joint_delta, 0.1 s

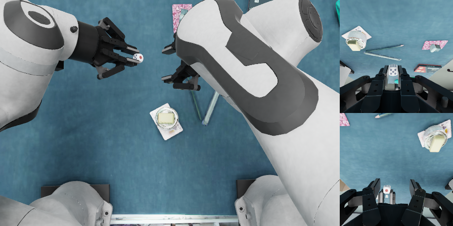R joints -6 -21 38 -160 77 139 15, 325 9 180, 5 58 -82, -100 4 -3, 53. L joints -22 -12 17 -159 -61 131 -89, 350 94 167, -1 -71 -70, 100 -2 0, 16. Camera 122 37 869, 14 -4 -99, -3 -100 4

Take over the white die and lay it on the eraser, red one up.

R487606489557557495415500 L500500500500500500500484
